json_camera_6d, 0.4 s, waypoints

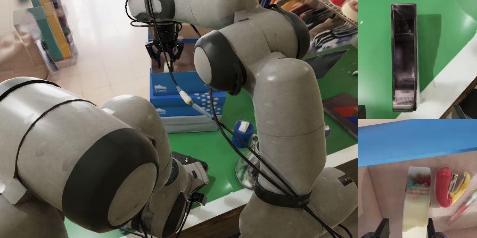R -51 -206 1043, 0 72 69, 100 6 -6, 43. L 23 257 915, 17 40 90, 91 28 -30, 89. Camera 1003, 0 -63 -78
{"right": {"position": [-0.051, -0.206, 1.043], "rotation": [0.084, -0.690, 0.719, 0.996, 0.057, -0.062], "gripper": 0.043}, "left": {"position": [0.023, 0.257, 0.915], "rotation": [0.375, -0.870, 0.321, 0.912, 0.284, -0.296], "gripper": 0.089}}

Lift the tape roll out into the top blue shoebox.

{"right": {"position": [-0.043, -0.239, 0.998], "rotation": [0.084, -0.690, 0.719, 0.996, 0.057, -0.062], "gripper": 0.042}, "left": {"position": [0.023, 0.257, 0.915], "rotation": [0.375, -0.870, 0.321, 0.912, 0.284, -0.296], "gripper": 0.089}}
